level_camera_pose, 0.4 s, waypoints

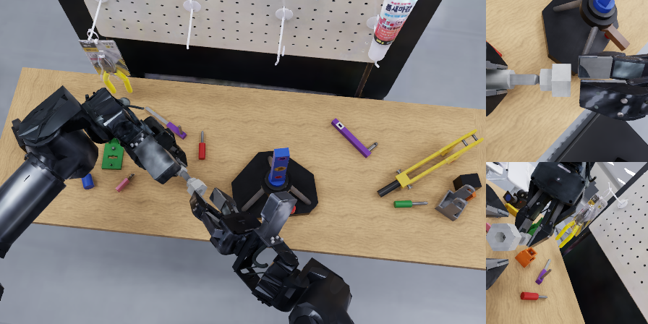R -70 899 273, -60 27 75, 69 66 31, 45. L -136 921 351, 39 92 -9, -71 24 -66, 20. Camera 1164, 0 93 36, 100 0 0
R482725318440527575569566531045 L466730338539592491429524434020

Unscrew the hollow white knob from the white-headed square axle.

R479726322440527575569565532046 L466730338539592491429524434000
